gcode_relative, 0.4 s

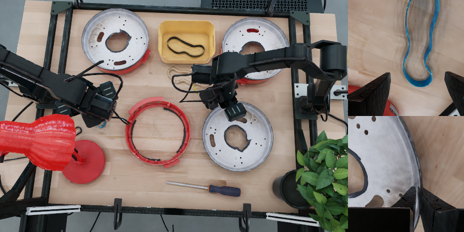R -13 -162 48, -26 -13 -96, 88 38 -29, 3. L -26 291 82, 20 6 -98, -40 92 -3, 56. Camera -273 17 1012, 22 0 -98, 3 -100 1

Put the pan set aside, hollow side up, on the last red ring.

T1 G91 G1 X-14.4 Y46.6 Z68.7 A-0.6 B0.2 C-19.8 S0.0
T2 G91 G1 X-0.6 Y1.2 Z-2.7 A1.1 B-0.9 C-0.7 S56.3
